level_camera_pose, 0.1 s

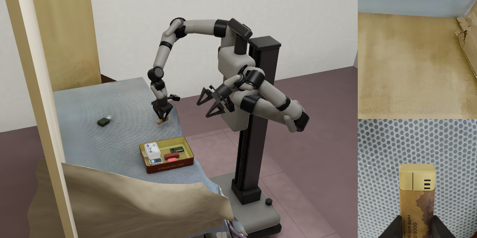R -84 1133 1662, 1 100 1, 68 0 -73, 20. L 104 875 1355, -74 62 -26, 36 4 -93, 89. Camera 1233, 0 56 83, 100 0 0
R479783666501600501568500427020 L526719589426562474536504407089

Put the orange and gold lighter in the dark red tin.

R482783657501600500561500421000
